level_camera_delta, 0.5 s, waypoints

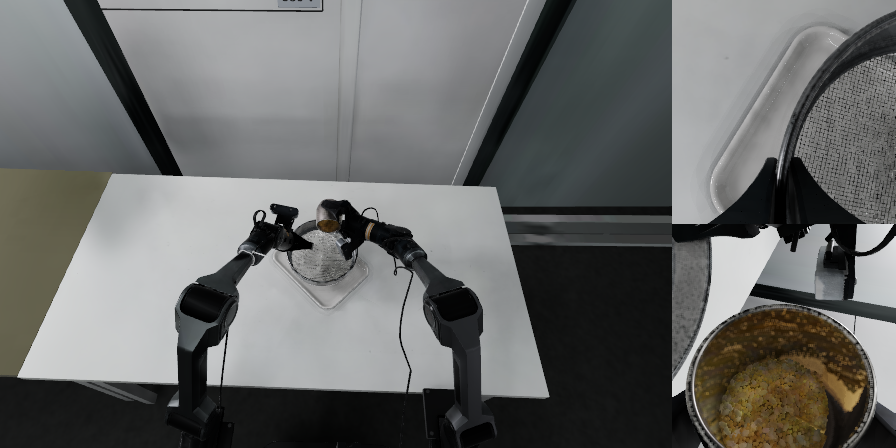R -5 869 608, -81 19 55, -21 -98 3, 74. L -119 976 579, 15 89 43, 97 -4 -25, 6. Camera 1058, 1 83 55, 100 -2 0

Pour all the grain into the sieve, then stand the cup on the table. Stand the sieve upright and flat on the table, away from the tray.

R502500502551489464460 L500500500500500500494
